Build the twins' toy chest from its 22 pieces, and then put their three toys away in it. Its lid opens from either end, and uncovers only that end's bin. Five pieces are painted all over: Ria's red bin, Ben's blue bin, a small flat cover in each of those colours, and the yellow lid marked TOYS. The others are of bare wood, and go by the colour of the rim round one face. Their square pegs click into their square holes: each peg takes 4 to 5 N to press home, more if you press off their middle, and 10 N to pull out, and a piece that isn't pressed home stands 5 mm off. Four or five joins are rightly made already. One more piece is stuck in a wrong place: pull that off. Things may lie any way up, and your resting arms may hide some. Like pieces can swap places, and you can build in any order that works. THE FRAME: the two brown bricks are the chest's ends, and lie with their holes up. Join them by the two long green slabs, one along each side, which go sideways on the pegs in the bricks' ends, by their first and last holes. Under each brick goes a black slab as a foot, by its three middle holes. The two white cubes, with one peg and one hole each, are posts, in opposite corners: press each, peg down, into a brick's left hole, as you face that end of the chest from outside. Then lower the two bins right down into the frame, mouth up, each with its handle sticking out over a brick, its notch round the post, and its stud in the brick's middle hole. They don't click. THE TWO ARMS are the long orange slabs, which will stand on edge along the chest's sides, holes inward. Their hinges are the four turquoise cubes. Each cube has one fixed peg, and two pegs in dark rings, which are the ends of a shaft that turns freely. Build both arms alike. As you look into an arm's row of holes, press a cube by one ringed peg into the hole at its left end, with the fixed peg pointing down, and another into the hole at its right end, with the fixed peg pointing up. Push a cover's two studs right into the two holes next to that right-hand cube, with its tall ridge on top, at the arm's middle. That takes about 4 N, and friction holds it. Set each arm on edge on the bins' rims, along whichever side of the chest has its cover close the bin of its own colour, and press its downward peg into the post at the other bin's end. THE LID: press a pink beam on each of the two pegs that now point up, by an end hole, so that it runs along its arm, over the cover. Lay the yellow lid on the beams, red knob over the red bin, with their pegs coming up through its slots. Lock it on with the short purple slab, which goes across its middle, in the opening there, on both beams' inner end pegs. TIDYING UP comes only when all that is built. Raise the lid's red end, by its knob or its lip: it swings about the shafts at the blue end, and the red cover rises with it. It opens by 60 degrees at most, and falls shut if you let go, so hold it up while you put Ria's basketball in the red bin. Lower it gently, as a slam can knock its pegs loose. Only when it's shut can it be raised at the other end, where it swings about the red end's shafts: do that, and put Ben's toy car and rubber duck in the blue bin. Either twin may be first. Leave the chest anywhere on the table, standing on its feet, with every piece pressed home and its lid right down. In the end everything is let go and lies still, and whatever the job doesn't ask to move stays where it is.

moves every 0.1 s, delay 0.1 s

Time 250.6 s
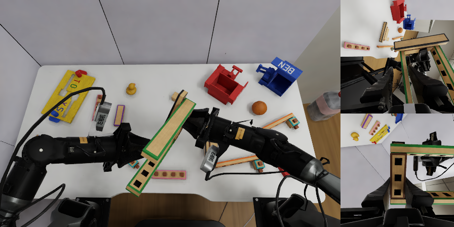C567 R499627307409509540462443427031 L481635286583554515545420540039

L507491503497498494500
L506494503498498495500
L504496503499499497500
L504498503
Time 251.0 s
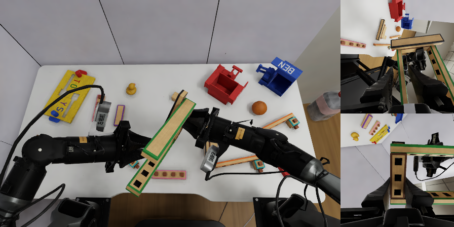C567 R499627307409509540462443427031 L482633286585551515541419543039

L503499503
L503498503
L503498503
L503498503
L503499503
L503499503
L503499503
L503499503
L503499503
L502499503
L502500502
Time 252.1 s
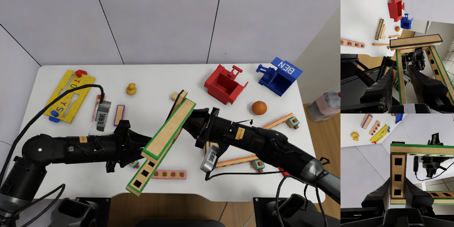C567 R499627307409509540462443427031 L482632286585550515540419543039

hold
hold
hold
L507507502
